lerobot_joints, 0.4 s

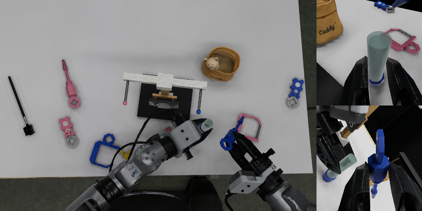R joints 20 -58 20 -4 -18 -40 -20, 200 -159 142, 79 60 -13, 47 -46 75, 22. L joints -18 12 -46 9 -7 11 -9, 240 -113 53, 47 -81 -35, -87 -50 0, 20. Camera 109 0 1028, 18 0 -98, -1 -100 0
{"right_j1.pos": 20.3, "right_j2.pos": -57.6, "right_j3.pos": 19.8, "right_j4.pos": -4.2, "right_j5.pos": -18.2, "right_j6.pos": -40.3, "right_j7.pos": -20.1, "right_grip.pos": 27, "left_j1.pos": -18.3, "left_j2.pos": 12.0, "left_j3.pos": -46.2, "left_j4.pos": 8.5, "left_j5.pos": -6.7, "left_j6.pos": 11.0, "left_j7.pos": -9.0, "left_grip.pos": 26}

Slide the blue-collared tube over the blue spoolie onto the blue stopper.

{"right_j1.pos": 20.3, "right_j2.pos": -57.6, "right_j3.pos": 19.8, "right_j4.pos": -4.2, "right_j5.pos": -18.2, "right_j6.pos": -40.3, "right_j7.pos": -20.1, "right_grip.pos": 0, "left_j1.pos": -17.9, "left_j2.pos": 14.0, "left_j3.pos": -45.2, "left_j4.pos": -5.0, "left_j5.pos": -8.1, "left_j6.pos": 22.6, "left_j7.pos": -8.7, "left_grip.pos": 0}
